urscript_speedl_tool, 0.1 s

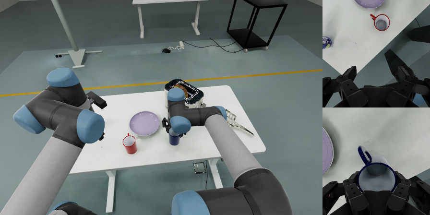R 50 771 513, 1 100 -2, 91 -1 -42, 68. L -301 571 390, 0 100 0, 77 0 -63, 85. Camera 880, -2 74 68, 100 3 0

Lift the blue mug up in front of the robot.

speedl(in_tool([-0.001, 0.000, -0.013, 0.00, 0.00, 0.00]), a=5) # right
rq_move(172) # right
speedl(in_tool([0.000, 0.000, 0.000, 0.00, 0.00, 0.00]), a=5) # left
rq_move(0) # left
